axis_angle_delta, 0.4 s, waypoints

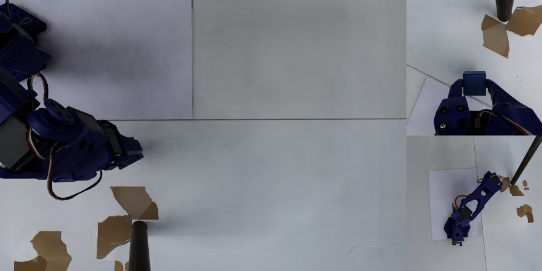R 164 -141 60, 17 -16 -97, -85 -51 -6, 30. Camera 262 -97 419, 0 -3 -100, 100 8 -1

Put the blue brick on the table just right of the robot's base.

position: -8.9 -2.2 0.1; rotation: -0.03 -0.03 -1.00 23.9; gripper: 1.6
